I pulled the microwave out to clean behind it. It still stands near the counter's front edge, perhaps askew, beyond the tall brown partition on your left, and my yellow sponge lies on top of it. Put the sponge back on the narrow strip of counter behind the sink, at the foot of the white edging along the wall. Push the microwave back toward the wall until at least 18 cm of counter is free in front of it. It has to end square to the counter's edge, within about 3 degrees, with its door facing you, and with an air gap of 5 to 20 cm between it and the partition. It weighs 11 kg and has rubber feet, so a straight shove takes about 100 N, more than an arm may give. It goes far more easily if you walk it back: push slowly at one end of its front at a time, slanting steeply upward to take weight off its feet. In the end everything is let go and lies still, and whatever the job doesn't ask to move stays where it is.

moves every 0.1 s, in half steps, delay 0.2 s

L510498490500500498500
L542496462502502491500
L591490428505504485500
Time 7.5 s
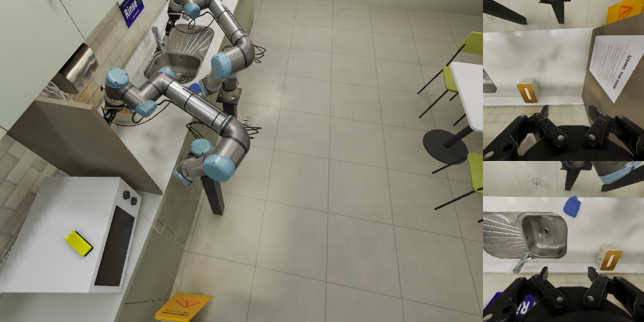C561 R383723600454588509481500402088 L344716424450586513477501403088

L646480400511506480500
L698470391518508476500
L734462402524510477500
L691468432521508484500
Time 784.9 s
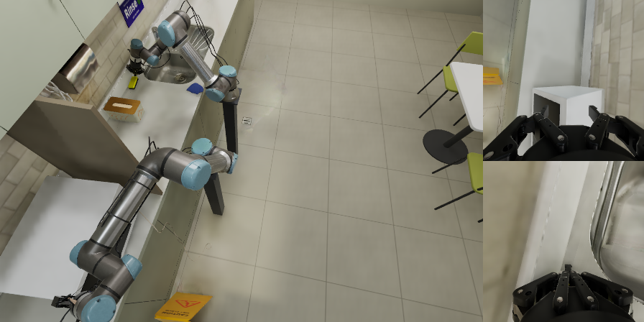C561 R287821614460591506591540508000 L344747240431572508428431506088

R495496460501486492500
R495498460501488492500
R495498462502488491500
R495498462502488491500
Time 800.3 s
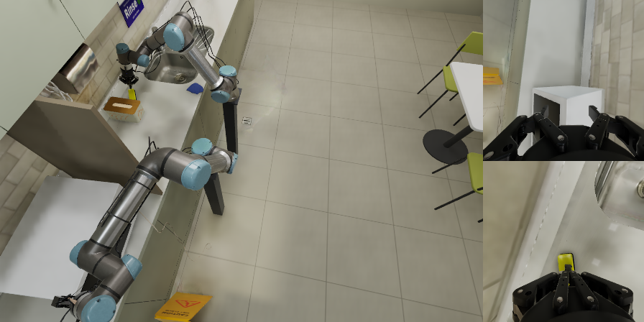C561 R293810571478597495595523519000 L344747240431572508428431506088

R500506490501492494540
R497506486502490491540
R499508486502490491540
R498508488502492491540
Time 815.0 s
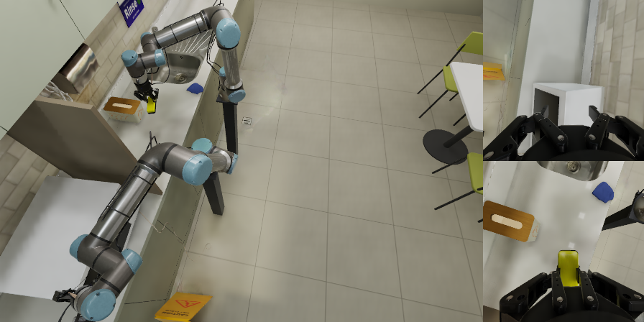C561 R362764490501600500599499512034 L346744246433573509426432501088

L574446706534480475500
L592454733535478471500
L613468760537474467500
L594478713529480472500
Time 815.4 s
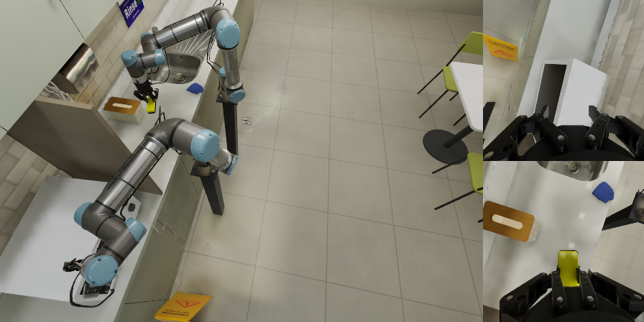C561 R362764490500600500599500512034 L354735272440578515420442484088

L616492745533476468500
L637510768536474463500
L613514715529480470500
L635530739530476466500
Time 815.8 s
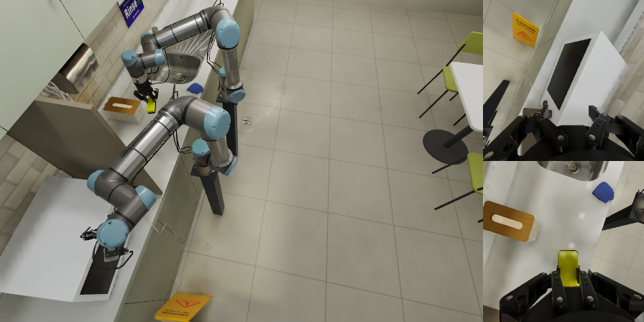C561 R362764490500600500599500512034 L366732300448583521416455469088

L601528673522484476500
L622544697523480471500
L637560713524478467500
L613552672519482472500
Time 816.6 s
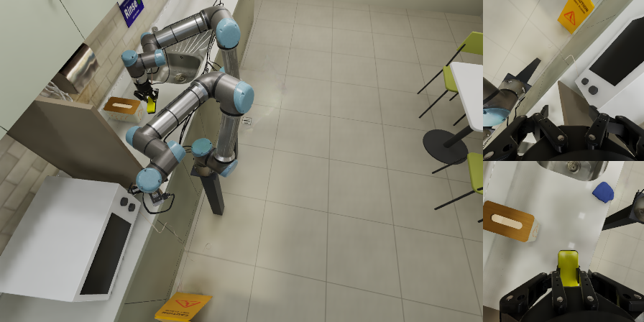C561 R362764490501600500599499512034 L396741350466588532416486448088

L587562610512488477500
L558544571508492486500
L534526541504496491500
L516514521
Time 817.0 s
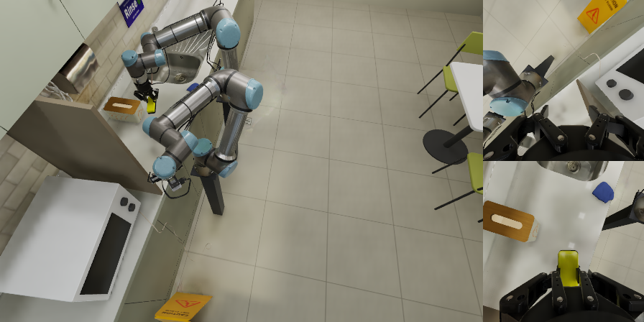C561 R362764490501600500599499512034 L409749368474589536418499442088

L508508511
L503504506
L503502504
hold
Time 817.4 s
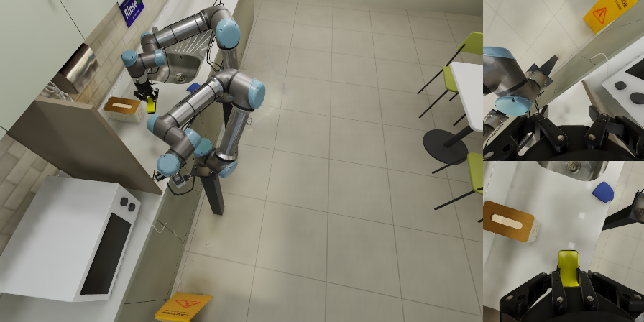C561 R362764490501600500599499512034 L412752371476590537419502441088

hold
L495500505498500502500
L482502522497504505500
L464506547494510509500
L447510579491516516500
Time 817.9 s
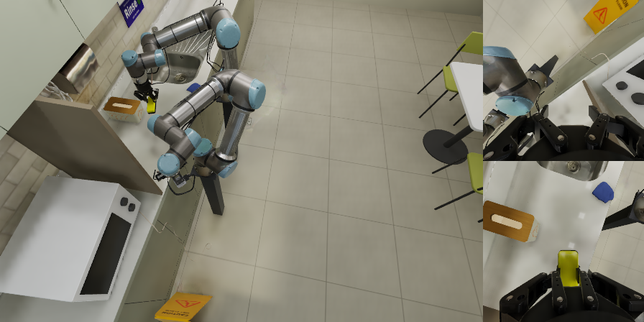C561 R362764490501600500599499512034 L412752372476590537419503441088

L437514609490522522500
L433520634491528528500
L438524652494532532500
L448528658500536535500
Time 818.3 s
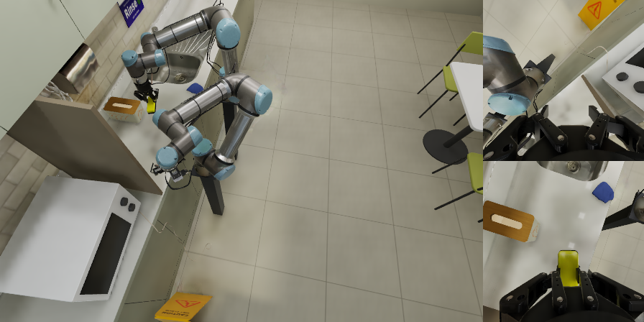C561 R362764490501600500599499512034 L407753380473590535416496446088

L461530656504536534500
L476528645510536533500
L486526623511530526500
L495518592510524521500
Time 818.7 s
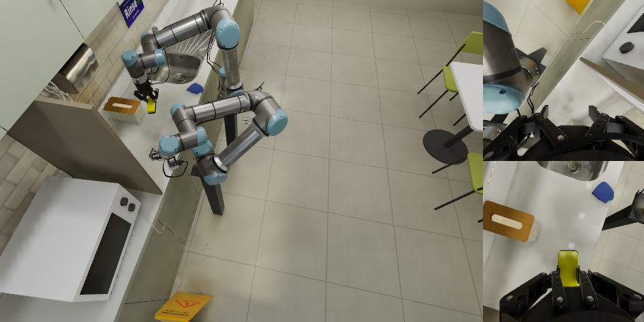C561 R362764490501600500599499512034 L400756399467586538411484458088

L499512561506516513500
L500506535506510509500
L499502518503506506500
L499500508
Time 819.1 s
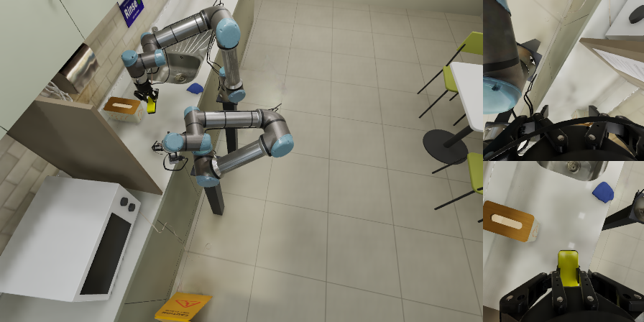C561 R362764490501600500599499512034 L399759411463581545408477467088

L499498504
hold
hold
L491496504
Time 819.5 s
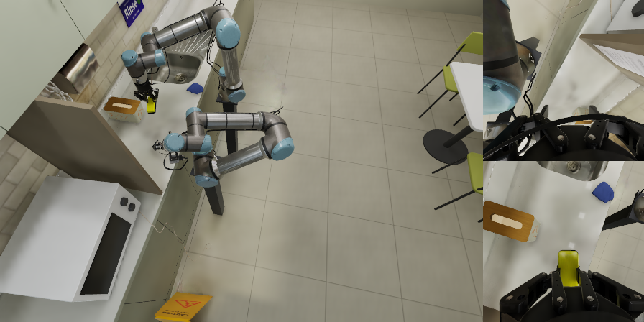C561 R362764490501600500599499512034 L399759412463580547408476469088

L468488516504502497500
L435478536507506495500
L398466565513510492500
L367456604518516489500
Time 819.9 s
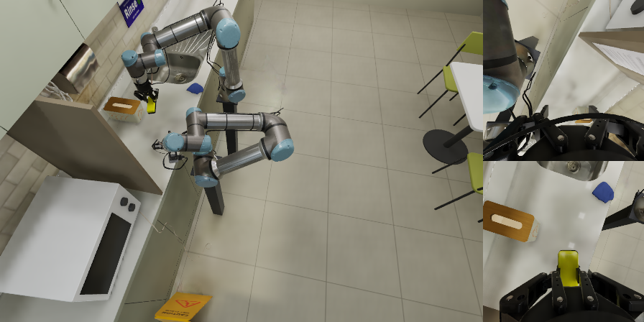C561 R362764490501600500599499512034 L398759413463580548408476469088

L346454648524520485500
L344458691525524483500
L381470662519518484500
L396476688521520482500
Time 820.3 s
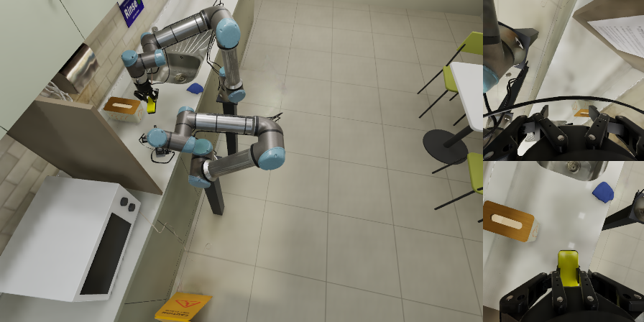C561 R362764490501600500599499512034 L383754424469578555405482473088

L417484702519520480500
L434490717518520478500
L453496708517520481500
L470498670513516483500
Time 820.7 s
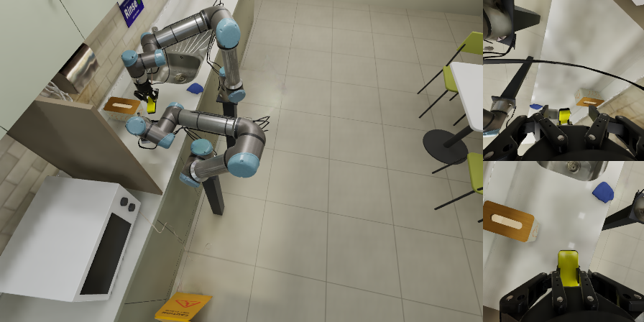C561 R362764490501600500599499512034 L369751446480574564402491480088

L485500617508510488500
L493500570505506493500
L497500537
L497500517
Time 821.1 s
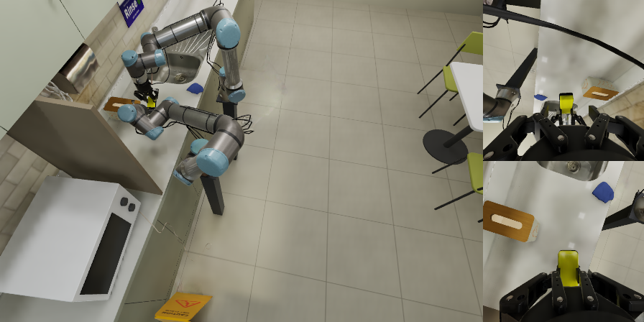C561 R362764490501600500599499512034 L365751467490571570401499487088

L498498509
L496498503
hold
hold
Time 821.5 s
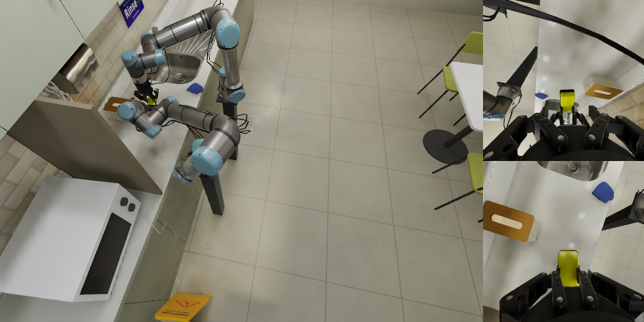C561 R362764490501600500599499512034 L365751471492571570401500488088

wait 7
L499510508
L499520516
L499520516
L498526521
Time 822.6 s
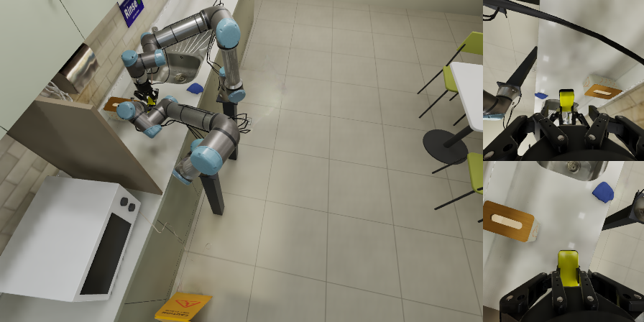C561 R362764490501600500599499512034 L364751471491571570401500488088

L496528521
L497524519
L495526519
L498526521
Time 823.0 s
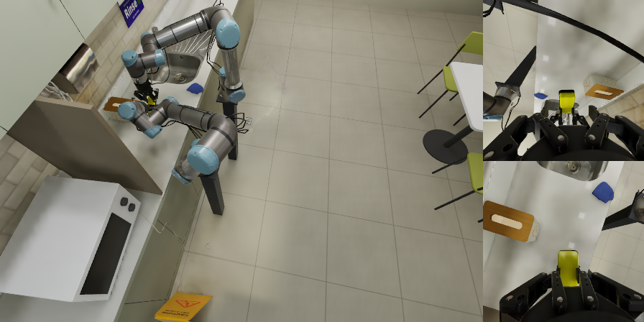C561 R362764490501600500599499512034 L364753473491571570401500488088

L498526521
L497522517
L497520515
L497520515
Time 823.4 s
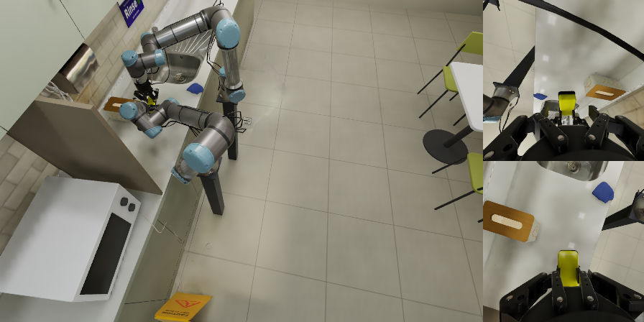C561 R362764490501600500599499512034 L364756475491571570401500488088

L499520514
L499520514
L498516513
L498516511
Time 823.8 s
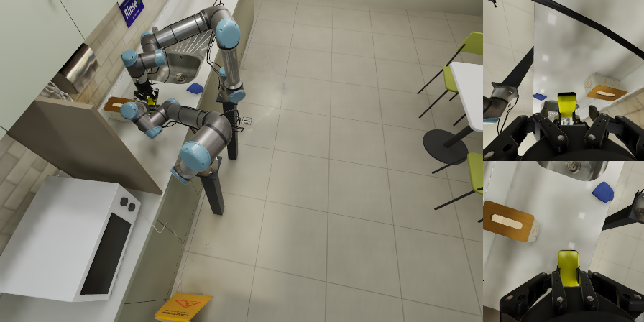C561 R362764490501600500599499512034 L363758477491571570401500488088

L498514511
L498514509
L499514508
L499512508
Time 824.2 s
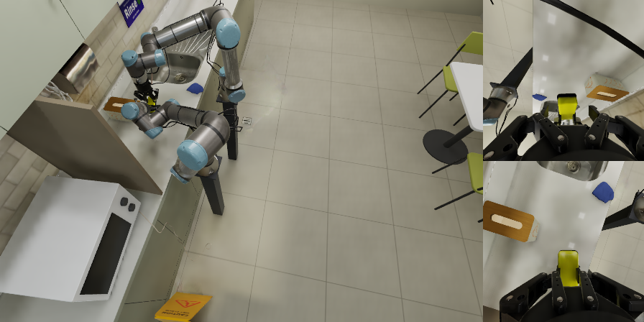C561 R362764490501600500599499512034 L363760479491571570401500488088

L499512508
L499510508
L499510506
L499508504
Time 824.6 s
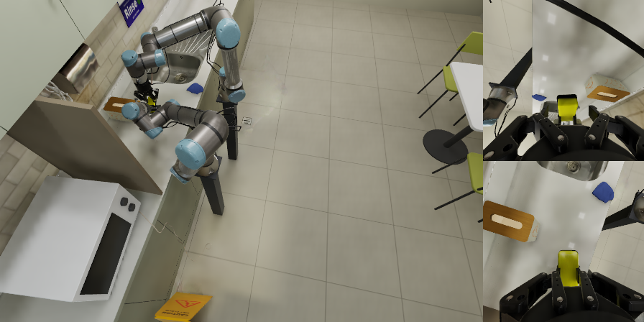C561 R362764490501600500599499512034 L363761479491571570401500488088

L499508504
L499508504
L499508506
L499508506
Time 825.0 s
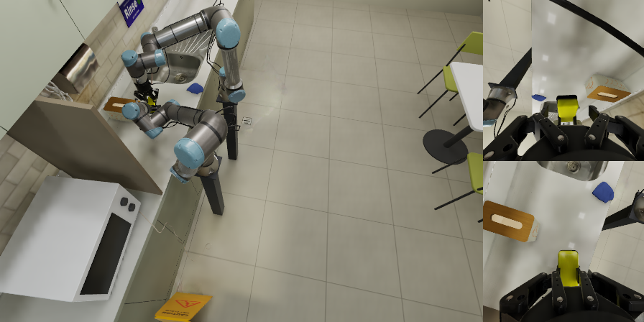C561 R362764490501600500599499512034 L363762480491571570401500488088

L499510506
L499510506
L499510506
L499508506
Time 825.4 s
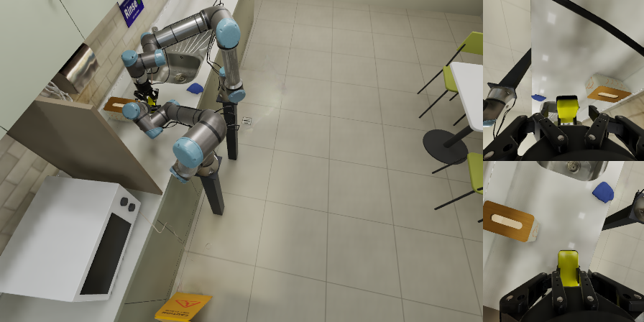C561 R362764490501600500599499512034 L363762481491571570401500488088

L501508504
L501506504500500500460
L500504502500500500460
L500504502500500500460
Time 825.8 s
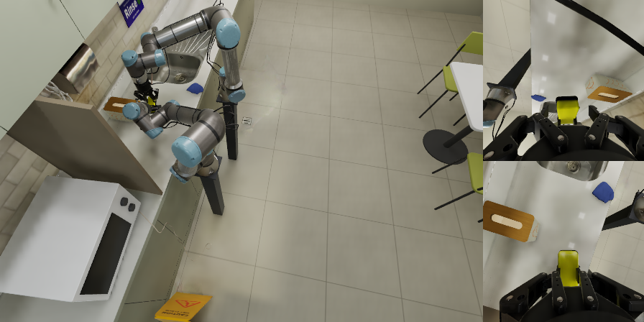C561 R362764490501600500599499512034 L363763481491571570401500488088

hold
L500502500500500500460
L500502500500500500460
L500502500500500500460
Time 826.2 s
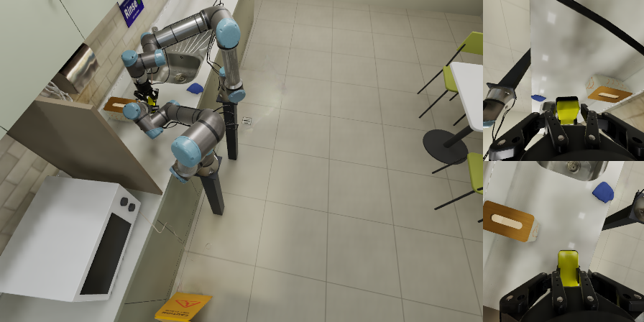C561 R362764490501600500599499512034 L363763482491571570401500488059

L500500500500500500460
L500500500500500500464
L500500500500500500467
L500500500500500500467
